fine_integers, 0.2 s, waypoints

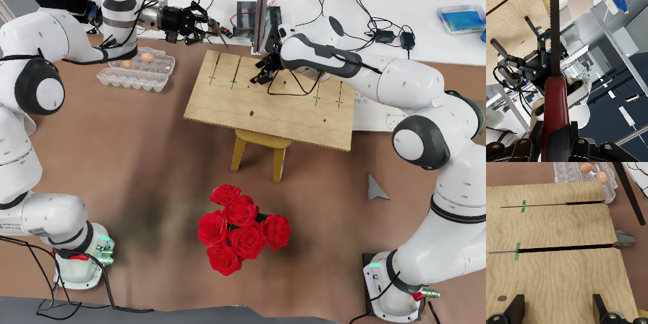R 619 -3 257, 11 64 -76, 98 -17 0, 71. L 642 139 424, -7 -99 -11, 82 -12 55, 30. Camera -206 -18 1196, 44 3 -90, 9 -100 2
61928,-337,25728,-19902,-16672,-7262,7068,64246,13906,42381,15625,7648,-7826,2964

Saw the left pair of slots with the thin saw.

62131,-449,24329,-19836,-16719,-7188,7033,58390,15585,44111,15836,7275,-6730,16
